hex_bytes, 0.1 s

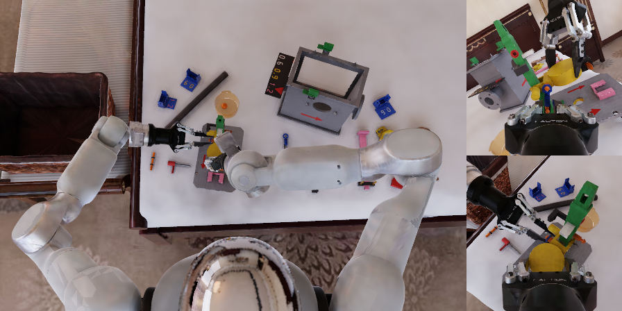R -33 1153 379, -27 86 43, 84 0 54, 64. L -58 1182 432, 96 29 3, -11 45 -89, 18. Camera 1278, 1 95 31, 100 -1 0

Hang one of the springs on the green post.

800800800800800800C637FC8007A0800800800D23
